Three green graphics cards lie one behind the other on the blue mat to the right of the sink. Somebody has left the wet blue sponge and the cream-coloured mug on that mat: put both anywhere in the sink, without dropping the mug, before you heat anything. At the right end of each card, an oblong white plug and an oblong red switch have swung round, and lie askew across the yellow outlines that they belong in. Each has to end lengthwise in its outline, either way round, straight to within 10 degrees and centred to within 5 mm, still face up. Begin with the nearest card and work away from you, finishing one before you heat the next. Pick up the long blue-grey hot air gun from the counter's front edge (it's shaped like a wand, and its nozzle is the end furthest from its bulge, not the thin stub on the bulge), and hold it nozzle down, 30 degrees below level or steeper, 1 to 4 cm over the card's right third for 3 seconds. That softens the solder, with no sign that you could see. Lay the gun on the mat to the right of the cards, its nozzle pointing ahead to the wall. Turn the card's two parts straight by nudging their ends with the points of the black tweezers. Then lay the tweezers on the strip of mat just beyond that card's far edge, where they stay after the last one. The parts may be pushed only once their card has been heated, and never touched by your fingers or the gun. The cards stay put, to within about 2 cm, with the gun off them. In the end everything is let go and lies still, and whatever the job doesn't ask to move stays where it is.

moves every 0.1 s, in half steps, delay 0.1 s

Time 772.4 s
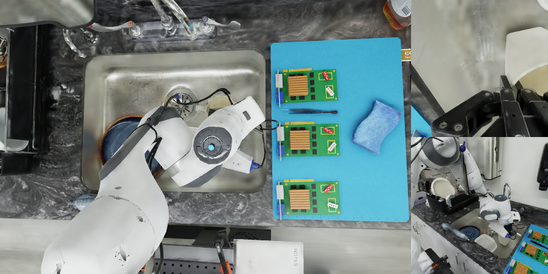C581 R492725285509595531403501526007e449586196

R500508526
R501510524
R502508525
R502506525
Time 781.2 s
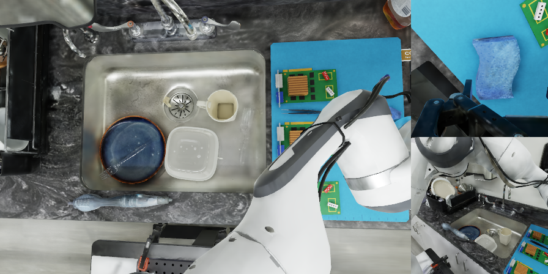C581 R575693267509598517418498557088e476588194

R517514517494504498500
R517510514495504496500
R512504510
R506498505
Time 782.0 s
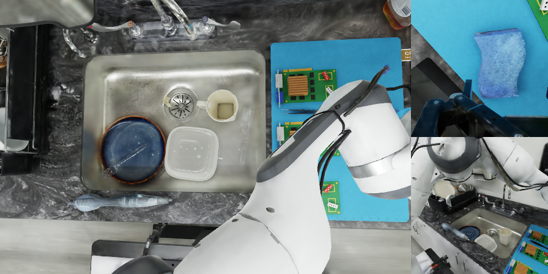C581 R577695270510598514419500559088e477593197

R493496496
R491496498
R491496498
R491496498
R493496496
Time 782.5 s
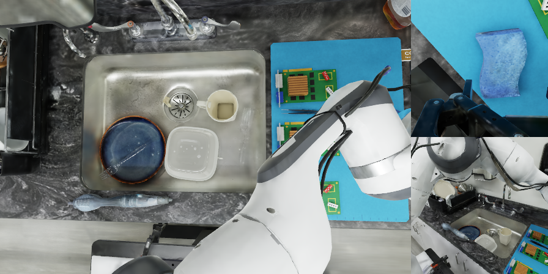C581 R578695270510598514419500559088e477592197

R494496495
R495498493
R495498493
R495500493
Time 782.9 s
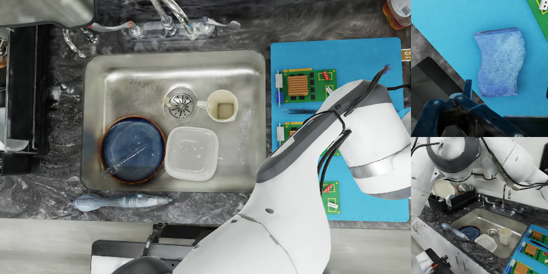C581 R577694270510598514419500559088e477592197

R497502495
R498502496
hold
hold
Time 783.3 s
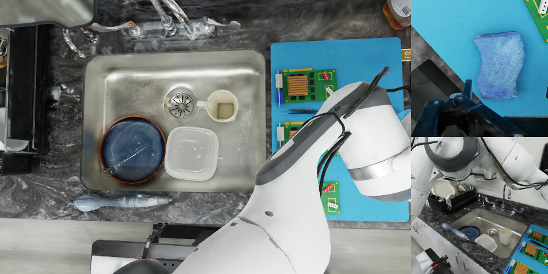C581 R576694269510599514419500559088e476592197

hold
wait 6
R505512504
R505526507500496500500
R510552510
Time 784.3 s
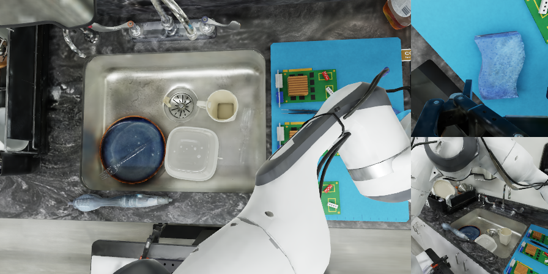C581 R577695269510599514419500559088e477592197

R513570513
R519578515500494500500
R523578516
R523570516
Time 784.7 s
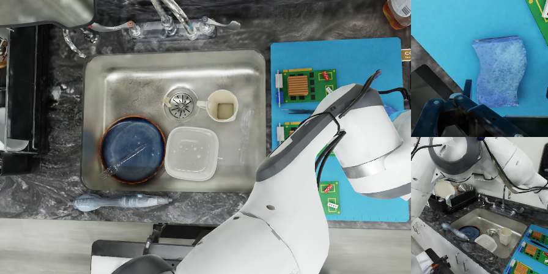C581 R576701269510599513418501558088e477593198

R522558521
R522548523
R522540526
R522536526
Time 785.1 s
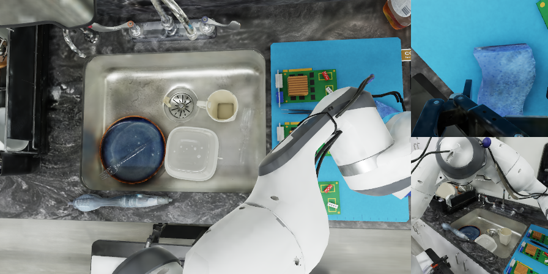C581 R576707269510599512418502557088e479596200

R521536525
R521538525
R521538525
R521534522
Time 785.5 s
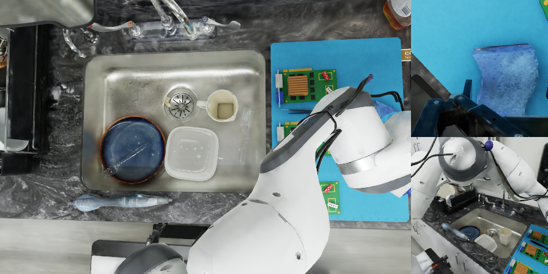C581 R577709269510599512418502557088e480598200

R521528522
R519524521
R519520521506498502500
R519520521506498502500
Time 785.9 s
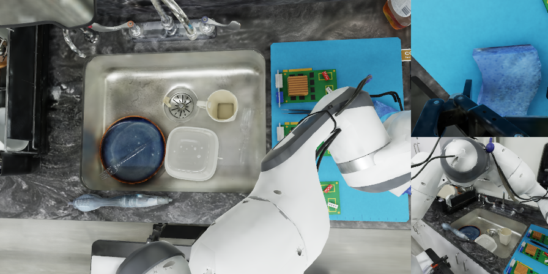C581 R577711269510599512418502557088e480599201

R519520521
R517520517
R514514514
R507506511
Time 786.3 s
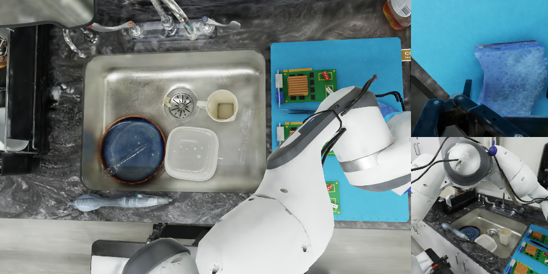C581 R579713271509599514418500557088e482601202

R501498508
R496492505
R494490501
R493494496
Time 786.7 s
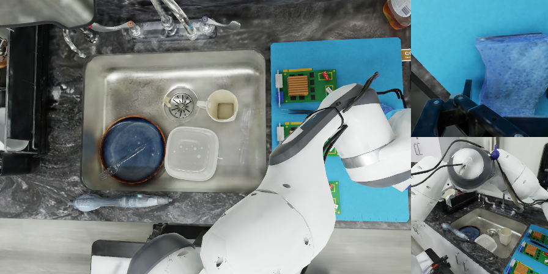C581 R580714273510598514417500556088e483603203

R492496494
R492496494
R492496494
R495494493
